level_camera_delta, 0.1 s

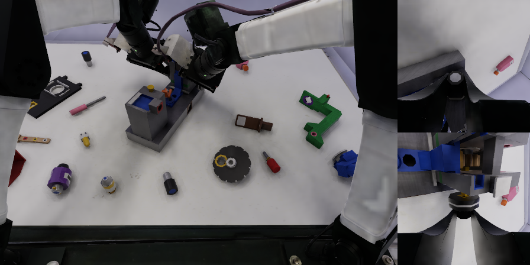R 34 399 525, -25 73 64, 38 -54 76, 24. L -84 409 591, 19 88 43, 38 -47 80, 24. Camera 483, 2 76 65, 100 -3 0

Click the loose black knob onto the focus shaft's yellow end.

R503500500500501499476 L503508487493506501476
